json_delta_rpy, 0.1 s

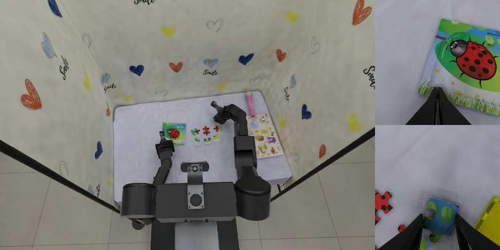R 575 -175 34, 29 34 -90, 77 -64 0, 42. L 427 158 17, 71 9 -69, 16 -99 2, 3. Camera -158 18 1271, 49 0 -87, -4 -100 -2

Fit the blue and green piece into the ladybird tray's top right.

{"right": {"rotation": {"roll": 0.1, "pitch": 0.0, "yaw": 0.0}, "grip": 0.38}, "left": {"grip": 0.02}}
